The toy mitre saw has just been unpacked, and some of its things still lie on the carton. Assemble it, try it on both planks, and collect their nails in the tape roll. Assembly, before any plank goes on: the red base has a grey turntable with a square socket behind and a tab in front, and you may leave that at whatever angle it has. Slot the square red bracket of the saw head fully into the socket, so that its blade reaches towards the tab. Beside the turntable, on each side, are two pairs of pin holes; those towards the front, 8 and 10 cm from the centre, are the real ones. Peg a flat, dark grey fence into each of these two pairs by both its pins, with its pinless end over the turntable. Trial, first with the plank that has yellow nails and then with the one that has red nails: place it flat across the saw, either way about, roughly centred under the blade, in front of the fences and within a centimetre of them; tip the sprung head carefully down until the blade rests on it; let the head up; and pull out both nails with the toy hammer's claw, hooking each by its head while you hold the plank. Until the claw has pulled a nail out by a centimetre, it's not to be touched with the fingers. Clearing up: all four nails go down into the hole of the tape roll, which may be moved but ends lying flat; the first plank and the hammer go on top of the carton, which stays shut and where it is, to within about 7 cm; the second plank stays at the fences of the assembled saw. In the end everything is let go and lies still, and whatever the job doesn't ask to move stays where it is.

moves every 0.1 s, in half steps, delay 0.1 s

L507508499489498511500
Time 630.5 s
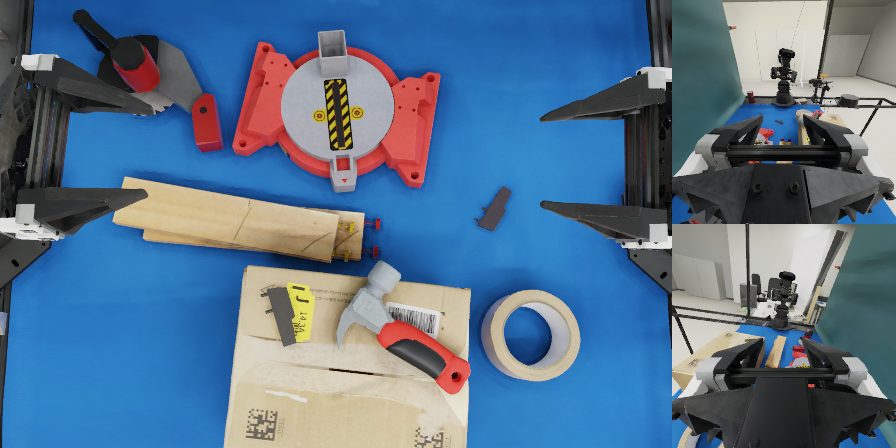C577 R545620294400500503503481598067 L463621289600500495495499400068

L514514499477498523500
L520514497471498528500
L522508496468496528500
L522504496468494528500
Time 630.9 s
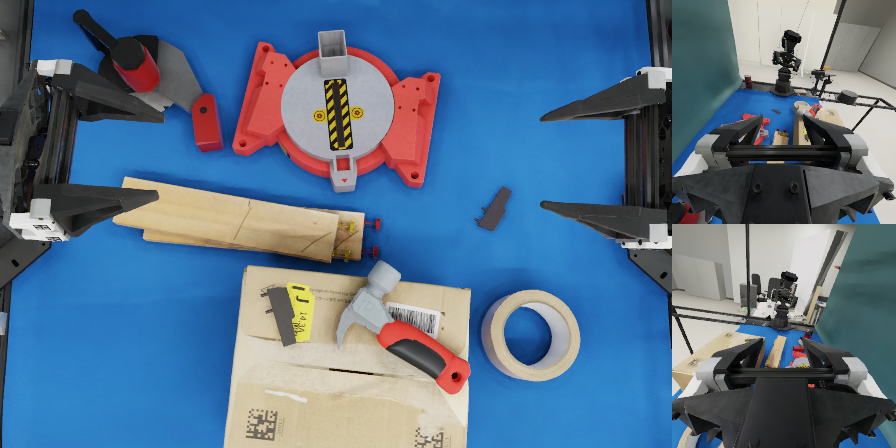C577 R545620294400500503503481598067 L464625288599516496499483402068

L520504497468492528500
L522504496469490529500
L521506494472488529500
L521506491477488529476
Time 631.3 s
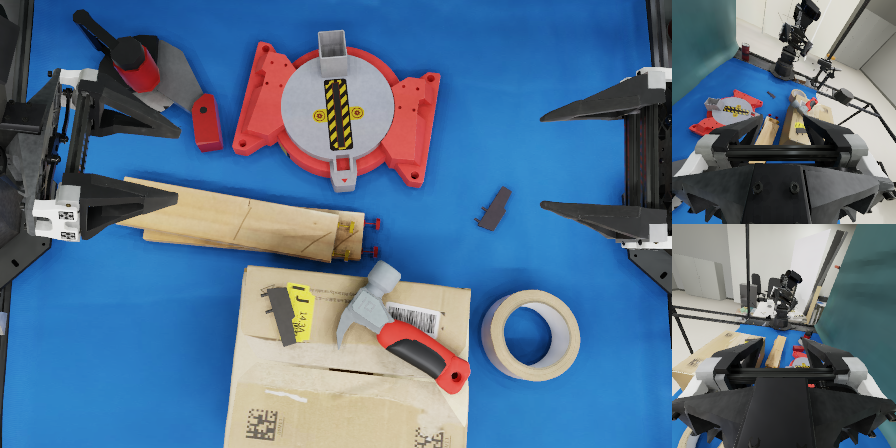C577 R545620294400500503503481598067 L467628288594535497512461409068

L522504486481490528476
L523504484480488526487
L524504481477486526500
L523506477479484524500
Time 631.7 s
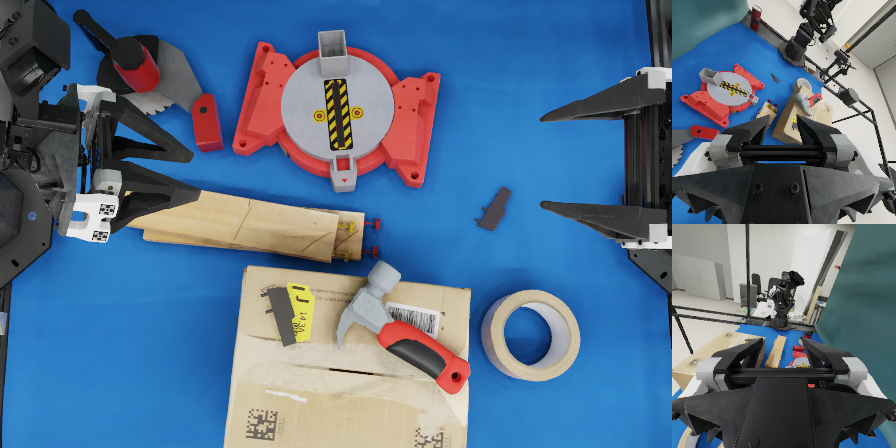C577 R545620294400500503503481598067 L470632286585552499529451418045

L521506476479482524500
L522506473481480525500
L522506473481478525500
L522506470483476524500
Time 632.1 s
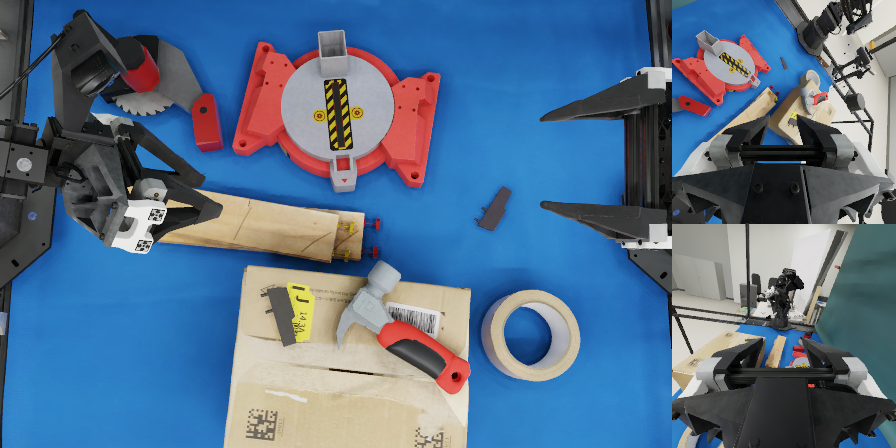C577 R545620294400500503503481598067 L474636282574567502550446432045

L522506470484474522500
L521504468486474521500
L520504467485472520500
L521506466486470518500
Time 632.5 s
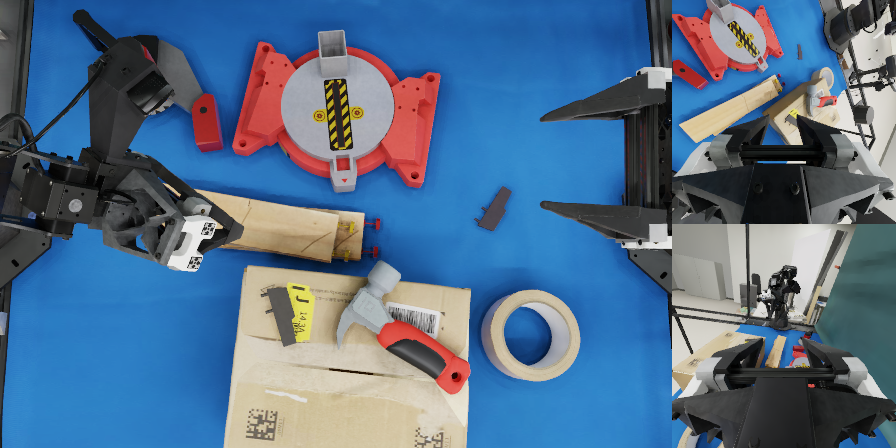C577 R545620294400500503503481598067 L478640277561579506570449449045

L520506464488470520500
L519506462488472520500
L520506464486470521500
L519506462486470521500
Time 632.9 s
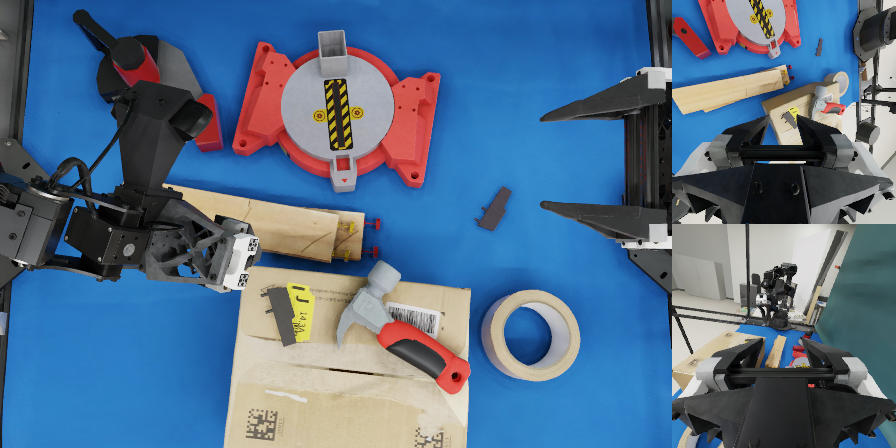C577 R545620294400500503503481598067 L482645272547588510586458470045

L519506460486470521500
L518506458485468520500
L518506458485468520500
L516506459485468520500
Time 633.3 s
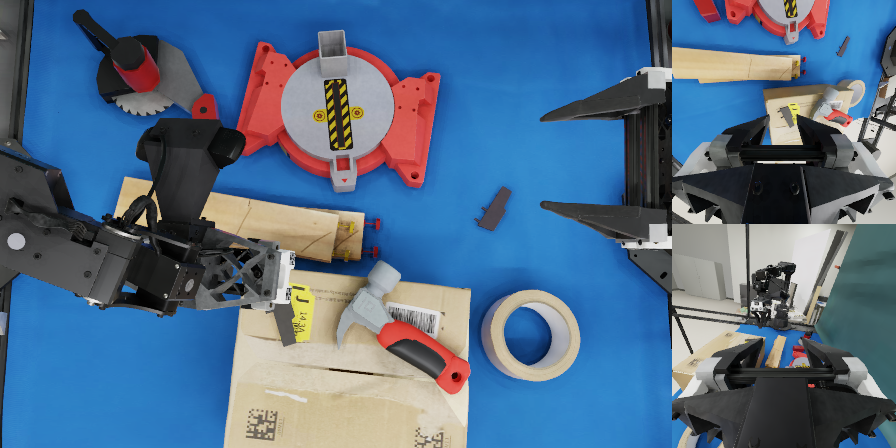C577 R545620294400500503503481598067 L486650267530595510595470493045

L516506459485468520500
L518504458486468518500
L518504458485468520500
L516504459486470518500
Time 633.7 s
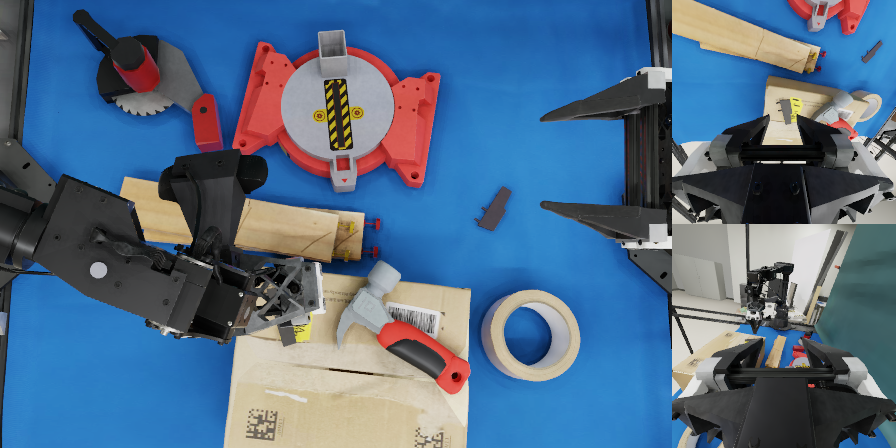C577 R545620294400500503503481598067 L489656261514599507598485516045

L514500466487474516500
L511496471490480510500
L509494483494486505500
L508492491496492501500
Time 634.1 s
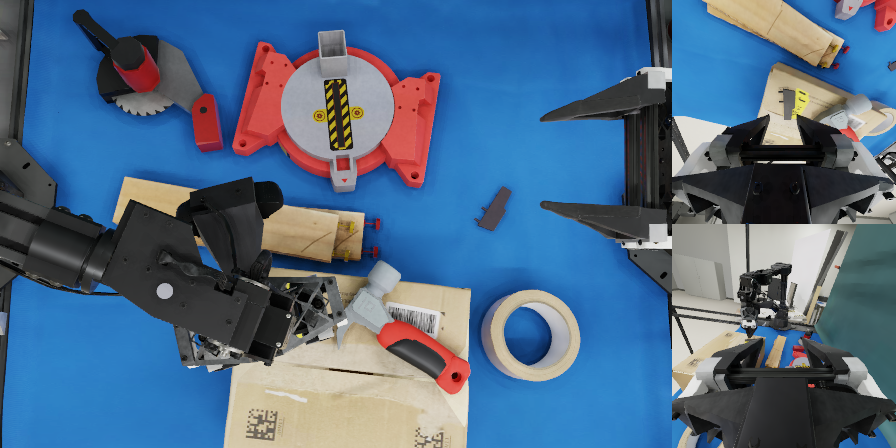C577 R545620294400500503503481598067 L491660257503600503596496529045

L508492494
L509492495
L509490495496496495500
L509490495498496497500
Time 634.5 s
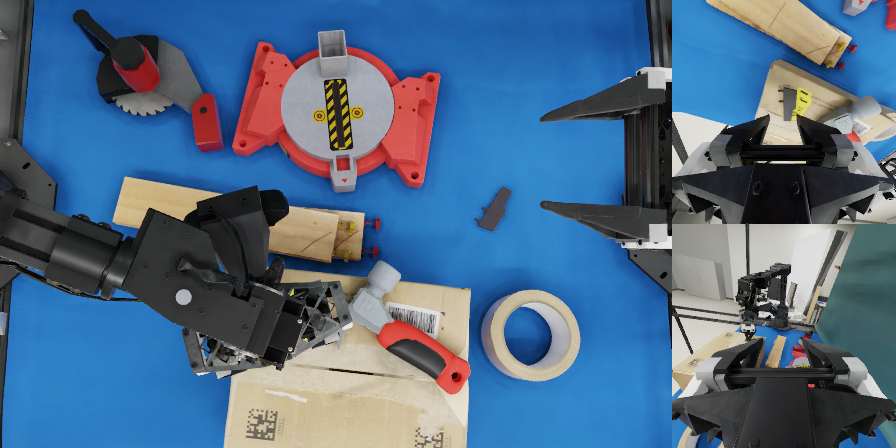C577 R545620294400500503503481598067 L491663256501600502595498531045

L509488498
L507482499
L507476499498498494500
L506474501498498494500
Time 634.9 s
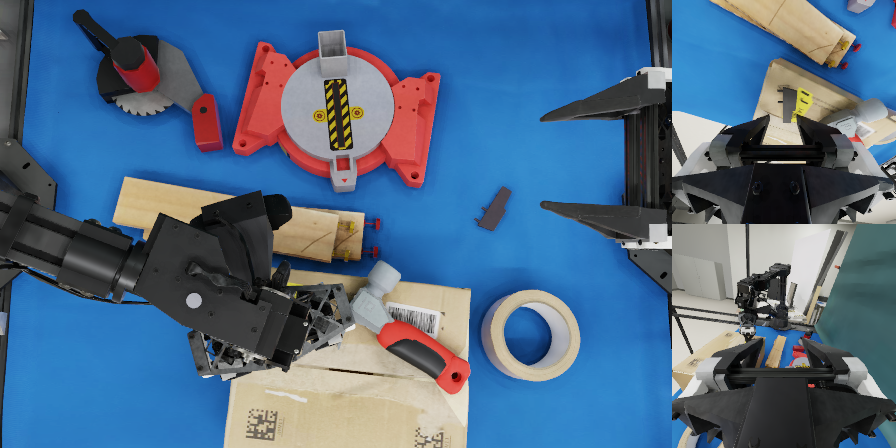C577 R545620294400500503503481598067 L492665256501600501595499532045

L506474501498498494500
L506474501498498494500
L504474502498498494500
L504474502
L504474502
L504474502
L504474502
L504474502
L504474502
L504474502
L503476500
L502478499
L502486499
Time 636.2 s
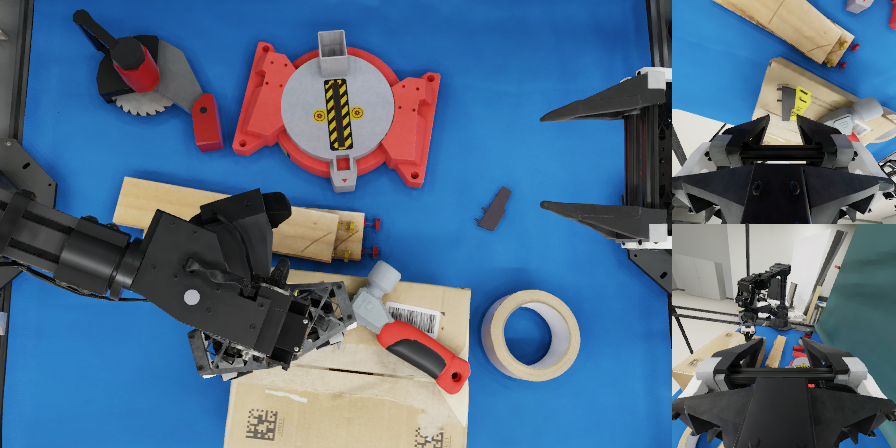C577 R545620294400500503503481598067 L492663256502600501595498533045

L502488499
L502490499
L502490499
L500490500
L500490500
L500494500
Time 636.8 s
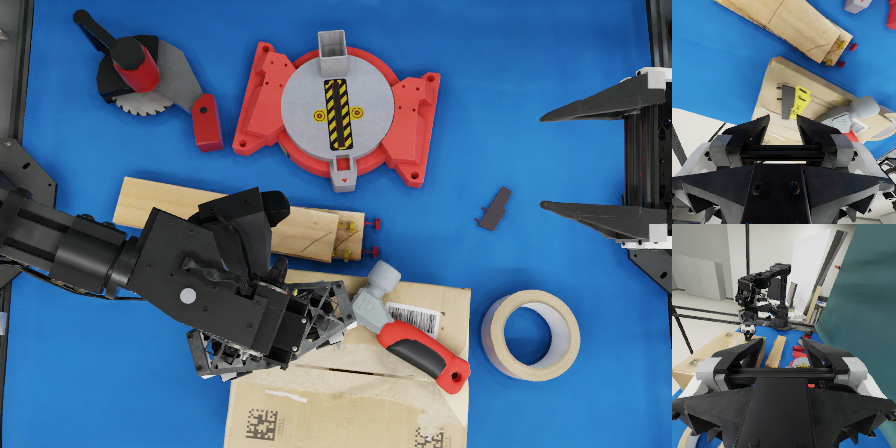C577 R545620294400500503503481598067 L492662256502600501594497533045

L500496500
L500496500
hold
L500496500
L500496500
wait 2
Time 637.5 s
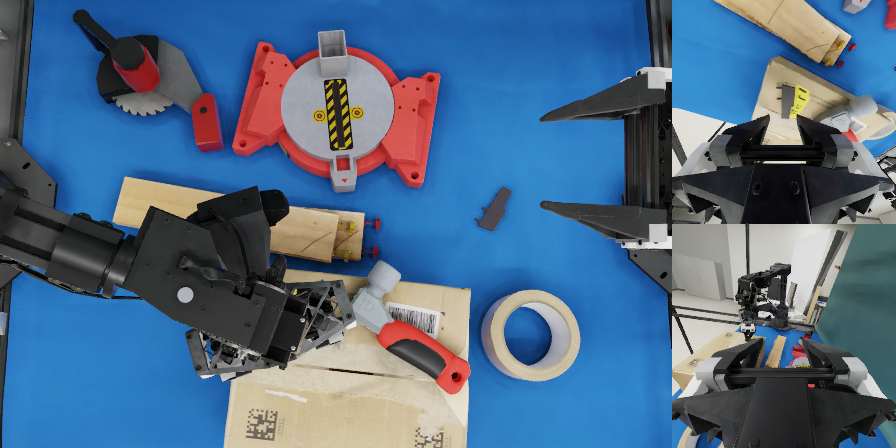C577 R545620294400500503503481598067 L492662256503600501594497533045

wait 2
L503506498500504500500
L505512496
L505516496
L505520496
L505526496
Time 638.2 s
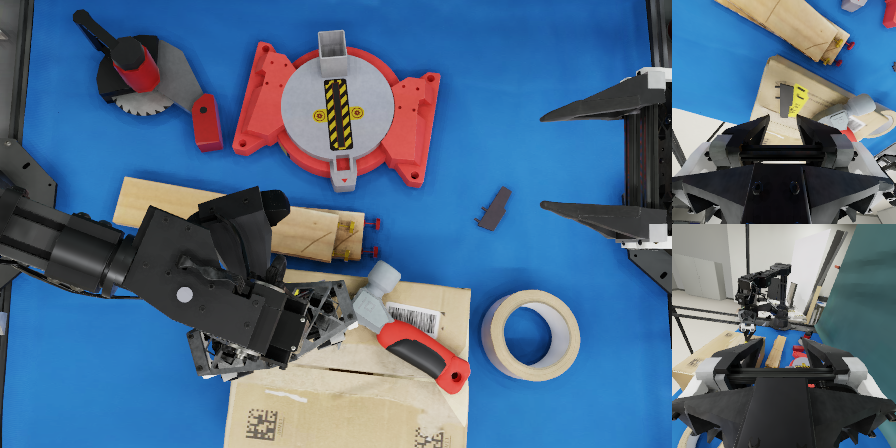C577 R545620294400500503503481598067 L493662255505600500594496533045

L503532498
L502534499502504503500
L499528498501504504500
L494524499502504506500
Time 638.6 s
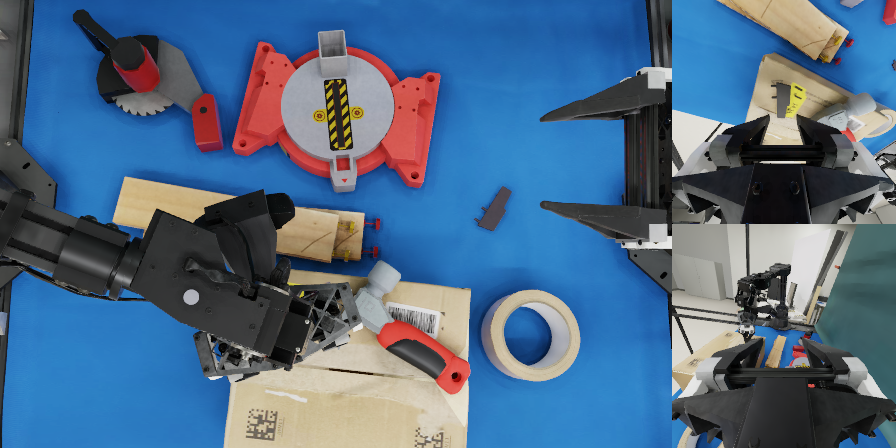C577 R545620294400500503503481598067 L495663255506600500595495532045

L493522501502502506500
L494522499502502506500
L494522499502502506500
L494520499502502506500
L494518499
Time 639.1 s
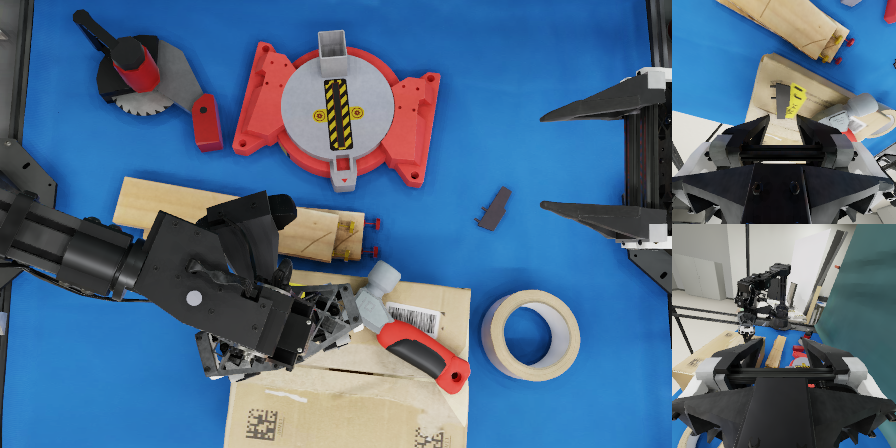C577 R545620294400500503503481598067 L495664255505600500595495532045

L494518499
L494518499
L494518499
L494518499
L494518499
L494518499
L494518499
L494518499
L496514498
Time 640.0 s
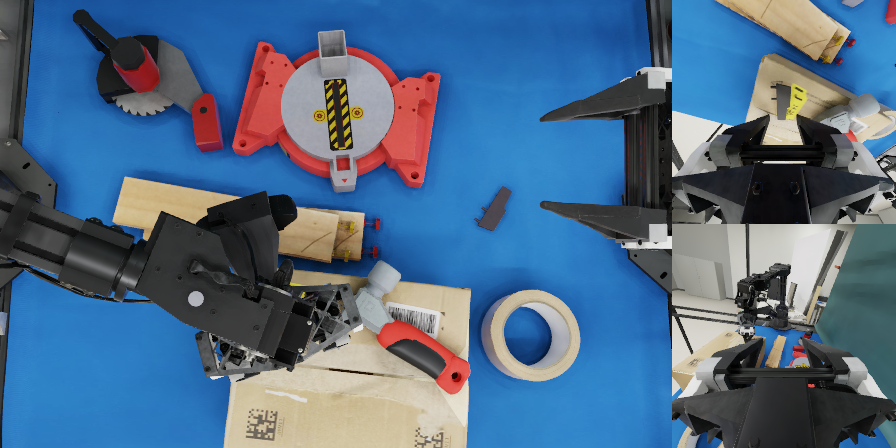C577 R545620294400500503503481598067 L494665255504600500595496532045

L496510498
L497508500
L497504500
L497506500
L497506500
L497506500
L497506500
L497504500
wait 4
L497502500500500500460
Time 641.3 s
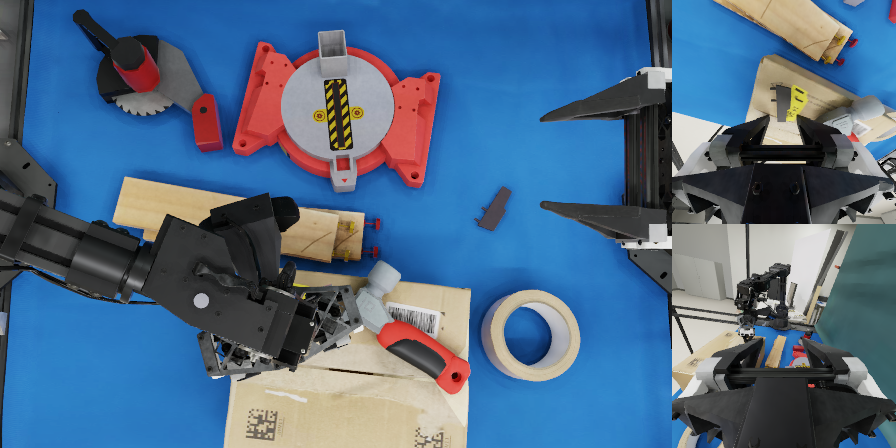C577 R545620294400500503503481598067 L494666255503600501595497531045

L497502500500500500460
L497502500500500500470
L496502498500500503484
L496502498500500503484
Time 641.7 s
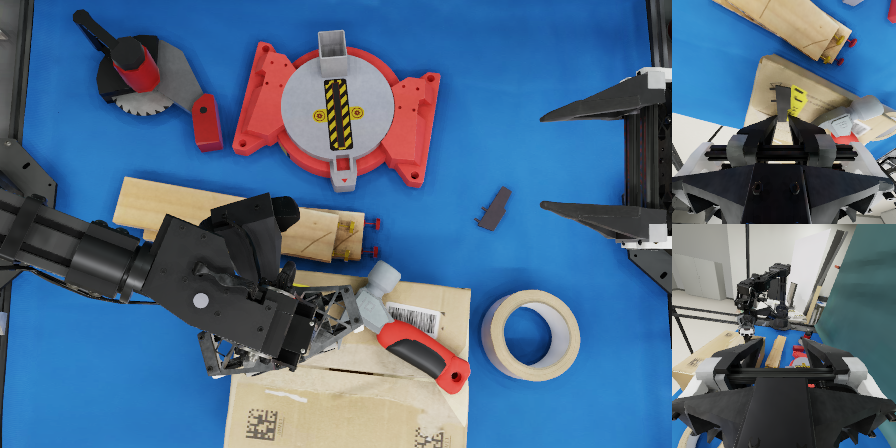C577 R545620294400500503503481598067 L494666255504600501595496531017

L494504499501500502484
L494504499
L497502500
L497502500
L497502500
L497502500
L497502500
L497502500
L497502500
L497502500
hold
L497502500
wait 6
R472512504504502486500 L497482500
R445524508507502474500 L497462502499502498490
R445516508507502477500 L498458501
R440512511509502475470 L493452513493510488490
R433514515512502473470 L484444522488518479490
